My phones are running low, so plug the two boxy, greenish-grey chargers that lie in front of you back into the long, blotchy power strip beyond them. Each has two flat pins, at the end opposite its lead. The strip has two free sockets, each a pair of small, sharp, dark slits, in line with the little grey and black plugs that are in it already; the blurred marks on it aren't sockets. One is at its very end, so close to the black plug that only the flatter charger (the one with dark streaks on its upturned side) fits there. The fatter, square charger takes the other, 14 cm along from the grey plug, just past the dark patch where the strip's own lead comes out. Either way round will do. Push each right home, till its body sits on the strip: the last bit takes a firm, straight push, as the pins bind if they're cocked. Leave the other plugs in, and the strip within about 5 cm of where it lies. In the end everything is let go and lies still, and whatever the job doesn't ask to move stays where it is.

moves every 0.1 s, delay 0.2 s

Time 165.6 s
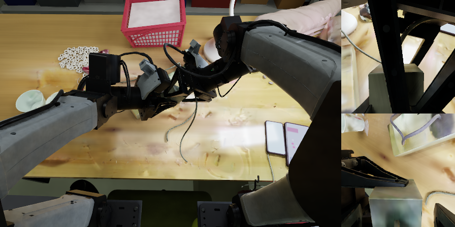C562 R500604318427569498567571523071 L502606320585543529533499406037

R500501500500500500460
R500501500500500500464
R500501500500500500465
R500501500500500500465
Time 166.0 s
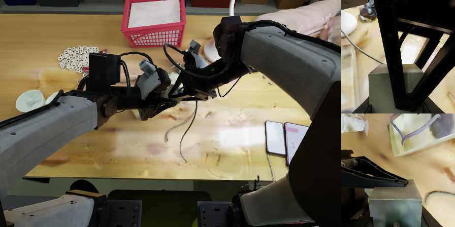C562 R500604318427569498566571524037 L502606320585543529533499406037

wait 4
L500500500500500500529
L500500500500500500529
L500500499500500500523
R500498501 L500501499
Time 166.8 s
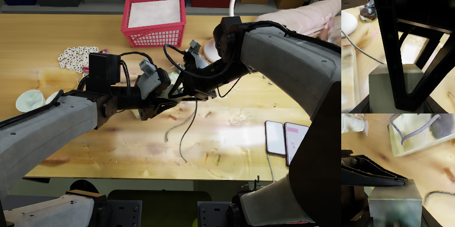C562 R500605318428569498567570523037 L502606321585543529533499406064

R499498501
R499498501 L500502499
R499498501 L491498496
R499498501 L482493493
R495497506502499496490 L468484489
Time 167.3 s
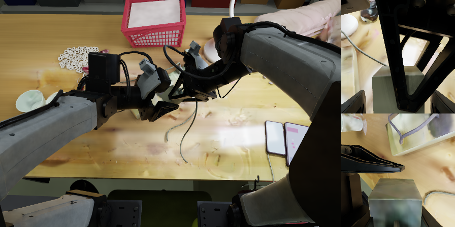C562 R500605318428569498567570523036 L501606320585543529533498406064

R491497511504499491490 L458475488504501500500
R485495521507499482490 L458472488507503499500
R483495530510499475490 L463472490511505499500
R482498535510500470490 L474479493512506499500
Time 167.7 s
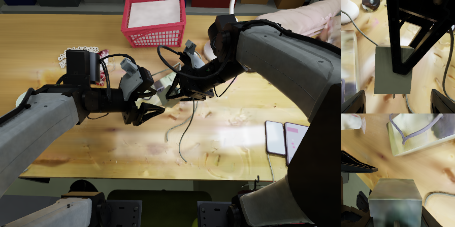C562 R497604319433574498571565528036 L488601315584547528537489408064

R485501535510502468490 L483485497513506500500
R488502537512503467490 L492493499510505500500
R490501538513503466490 L496498501506503499500
R492500538514503468490 L498501501502502499500
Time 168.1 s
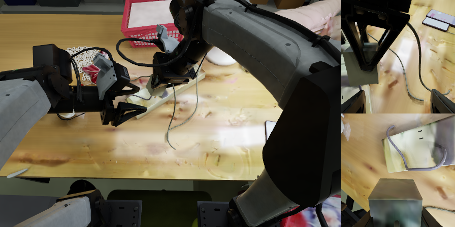C562 R487602328456590504583540538036 L481595313585545530534498406064

R494500537514503470490 L499502500
R499500530511503477490 L499503500
R502500525510503483490 L499503500498500498500
R507500518507504489490 L499502500
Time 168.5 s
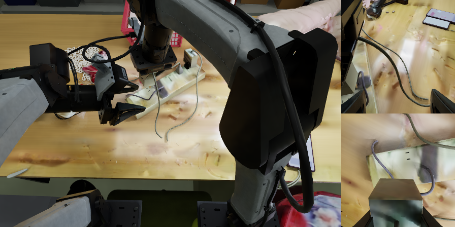C562 R481602336481597512589512543036 L481595313585544529532501405064

R507499512505503492490
R506500509503503494490
R504500508503502496490
R503501507502502497490
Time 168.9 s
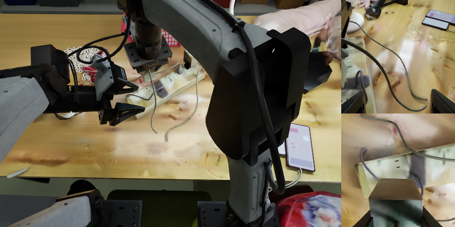C562 R482601338488598517590503542036 L481595313585543529532499405064

R503502506502502497490
R502501506502501497490
R501501504
R500500502
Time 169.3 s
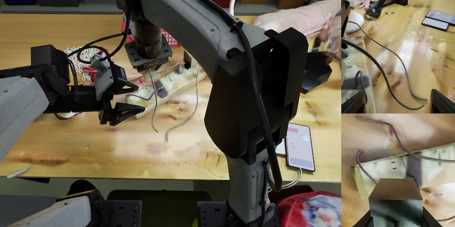C562 R483602340491598519591500541036 L481595313586543529532499405064

hold
hold
hold
hold
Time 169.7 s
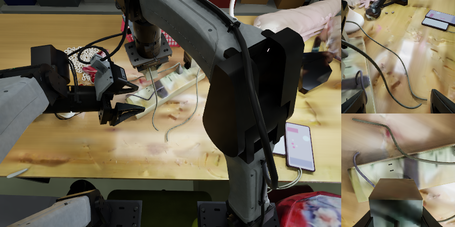C562 R483602340492598519591499541036 L481595313586543529532499405064

hold
R496509505 L487494496
R492518509499500501490 L475488491
R492518509 L478489497506501501500
R492519508 L480488500512504503500
R492515508 L482489496509504502500
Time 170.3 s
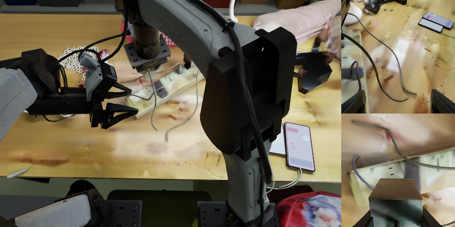C562 R482606342493598518591499541036 L474593310585544529536491407064

R491514508 L480489497509503502500
R493513506 L484493498510504503500
R494514502 L491497500509504504500
R495513501 L497500501508503504500
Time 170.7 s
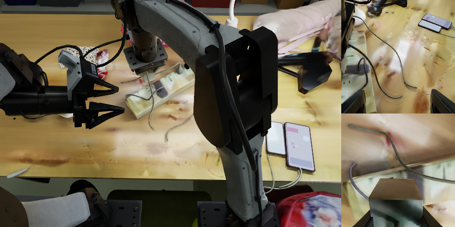C562 R480611344493598518591499541036 L469589308586542529535492407064

R497513498 L499501500505502503500
R499517494497499500490 L500501499503502502500
R501516492496500499490
R500516493496500499490
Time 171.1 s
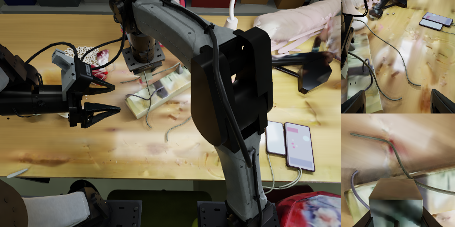C562 R478612346491597521591500541036 L468589309586542529533498406064

R500517493497500499490
R500520492497500499490
R501518492496500499490
R502513493497500499490
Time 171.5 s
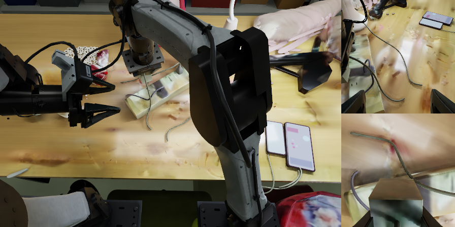C562 R477615346491597521591500541036 L468589309586542529532499405064

R502511495
R502510495
R503510494497500499490
R503510494497500499490
